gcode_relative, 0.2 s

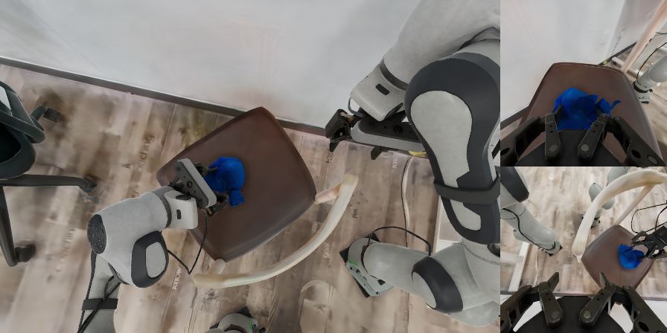R 360 -212 667, -25 30 -92, 61 79 9, 87. L 470 61 485, 5 -70 -71, -99 -13 6, 70. Camera 330 50 1295, 17 -9 -98, -48 -88 0

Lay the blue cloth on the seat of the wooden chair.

T2 G91 G1 X-0.4 Y0.1 Z0.4 A0.1 B0.2 C0.0 S87.5
